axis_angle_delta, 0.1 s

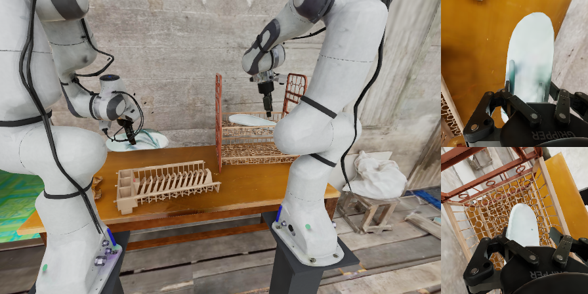R 472 -408 283, -4 -25 -97, -88 47 -9, 88. L 550 289 169, 45 -1 -89, 87 23 43, 78. Camera -465 33 535, 90 -18 -40, -19 -98 0

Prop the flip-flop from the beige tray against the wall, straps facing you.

right position: 0.2 -1.0 -1.2; rotation: -0.48 0.17 0.86 2.2
left position: 7.5 4.2 -2.3; rotation: 0.15 -0.94 -0.30 10.0; gripper: 3.8
